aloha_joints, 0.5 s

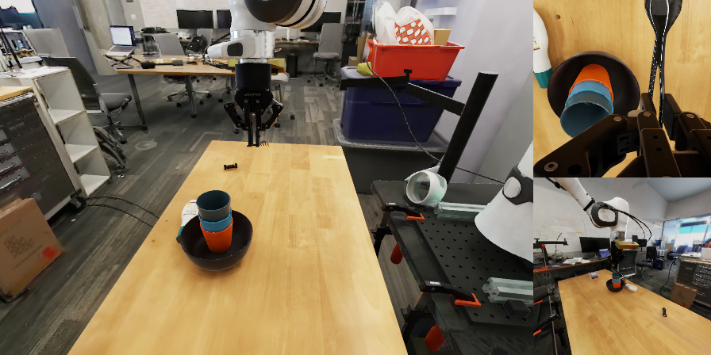R joints -21 15 9 -120 9 131 -106, 559 -87 258, -2 17 -99, -100 4 3, 13. Camera 458 451 507, 11 -84 -54, -99 -13 0
[-0.363, 0.260, 0.161, -2.091, 0.161, 2.288, -1.850, 0.15]

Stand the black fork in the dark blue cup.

[-0.524, 0.502, 0.312, -1.768, 0.733, 1.919, -2.172, 0.00]
